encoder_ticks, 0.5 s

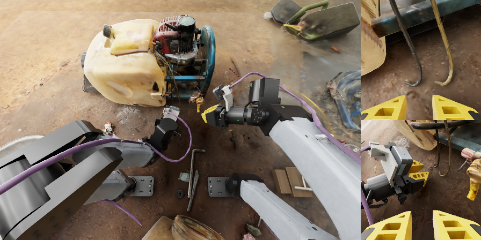R joints -4 69 43 -38 -53 -28, 254 -92 158, 31 78 -54, 70 -57 -43, 16. L joints -41 95 16 46 -28 -4, 301 53 35, 87 -13 -48, -25 -95 -20, 20. Camera 57 2 557, 39 0 -92, 1 -100 0
2008,2832,2534,1618,1440,1727,16,1582,3125,2226,2571,1726,2002,20

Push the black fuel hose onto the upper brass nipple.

2016,2840,2525,1640,1400,1715,14,1593,3148,2244,2625,1729,2016,20
